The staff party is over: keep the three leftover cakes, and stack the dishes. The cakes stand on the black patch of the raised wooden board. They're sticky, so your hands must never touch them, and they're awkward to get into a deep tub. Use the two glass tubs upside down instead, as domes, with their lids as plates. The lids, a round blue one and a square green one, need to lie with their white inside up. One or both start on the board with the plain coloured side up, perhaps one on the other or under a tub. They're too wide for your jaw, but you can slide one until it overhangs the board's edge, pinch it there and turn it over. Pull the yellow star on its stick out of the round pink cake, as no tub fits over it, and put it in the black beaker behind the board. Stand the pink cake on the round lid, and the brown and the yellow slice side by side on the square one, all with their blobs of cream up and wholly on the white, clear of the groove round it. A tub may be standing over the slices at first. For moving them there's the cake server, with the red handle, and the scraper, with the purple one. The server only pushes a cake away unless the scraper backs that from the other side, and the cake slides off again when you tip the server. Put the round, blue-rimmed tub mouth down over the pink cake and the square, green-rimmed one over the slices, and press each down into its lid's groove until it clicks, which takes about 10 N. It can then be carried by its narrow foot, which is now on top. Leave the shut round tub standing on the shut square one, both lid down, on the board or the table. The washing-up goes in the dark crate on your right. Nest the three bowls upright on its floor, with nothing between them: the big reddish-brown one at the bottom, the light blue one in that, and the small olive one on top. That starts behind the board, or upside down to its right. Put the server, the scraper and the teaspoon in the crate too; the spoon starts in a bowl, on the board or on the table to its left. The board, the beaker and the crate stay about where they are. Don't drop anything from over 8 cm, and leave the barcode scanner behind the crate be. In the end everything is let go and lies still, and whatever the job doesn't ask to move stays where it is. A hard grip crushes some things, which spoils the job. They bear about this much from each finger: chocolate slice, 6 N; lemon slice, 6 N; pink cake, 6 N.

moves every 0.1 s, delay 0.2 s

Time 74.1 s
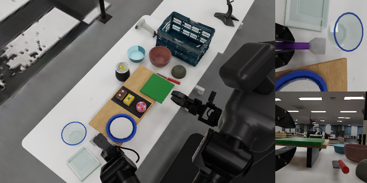C560 R547809425419502559503600501041e659749374 L460818350466584542568491573018e521731260

R496501496
hold
hold
hold
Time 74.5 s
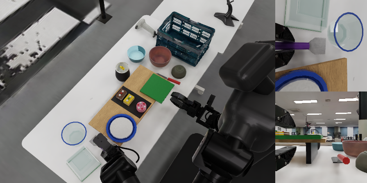C560 R546810424419501559501600500041e656751376 L460818350466584542568491573018e521731260

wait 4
R487499507
R473499514
R471497517
R477498515e484511522
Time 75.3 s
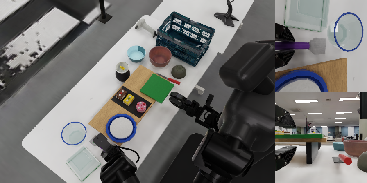C560 R541810427419501559501600500041e654753378 L460818350466584542568491573018e521731260

R489501509500501500460e492507518
R494499501501500501460
R500501498500500500470
R501500500500500500489
